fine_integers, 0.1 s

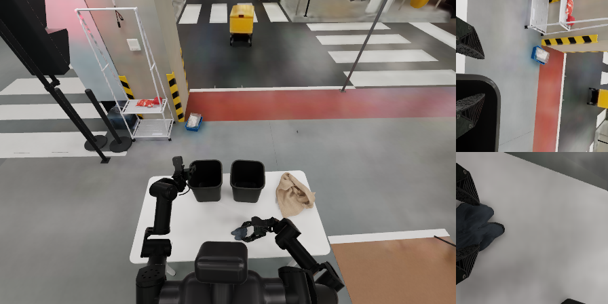R 354 -95 29, 3 74 -67, 100 -4 0, 55. L 706 235 264, 84 -1 -54, 4 -100 8, 49. Camera -51 -27 1299, 64 0 -77, -1 -100 -2
35432,-9462,2894,-17641,-16954,-7934,5490,70625,23453,26409,27062,1096,14790,4893

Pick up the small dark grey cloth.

35542,-9523,3157,-16308,-17489,-7621,9455,70624,23448,26408,27064,1092,14784,4874
